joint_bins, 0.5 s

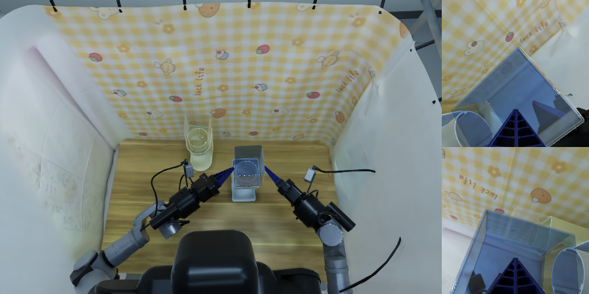R joints 14 -32 -15 -128 -106 38 -84, 392 -202 321, 82 57 -1, 20 -29 -94, 0. L joints -23 37 -42 -116 24 2 28, 396 -83 317, 57 -81 13, -58 -27 77, 0. Camera 74 -40 1283, 39 -1 -92, -5 -100 -1

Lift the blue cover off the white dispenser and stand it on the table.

180 151 109 99 102 149 98 0 159 139 120 92 118 130 137 0
